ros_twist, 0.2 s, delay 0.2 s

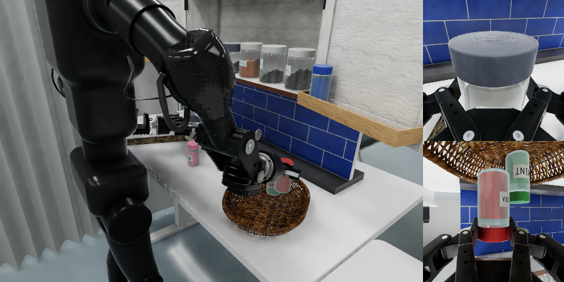R 345 -370 136, 87 28 -40, -30 95 1, 44. L 369 102 102, 94 -31 -12, -31 -95 0, 86. Camera -215 -819 519, 53 75 -41, 82 -58 0

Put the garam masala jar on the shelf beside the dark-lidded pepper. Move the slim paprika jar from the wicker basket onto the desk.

right_twist: {linear: {x: 0.003, y: 0.001, z: 0.001}, angular: {x: 0.00, y: 0.00, z: 0.00}}
right_gripper: {position: 0.000}
left_twist: {linear: {x: 0.000, y: -0.001, z: 0.005}, angular: {x: 0.00, y: 0.00, z: 0.00}}
left_gripper: {position: 0.044}
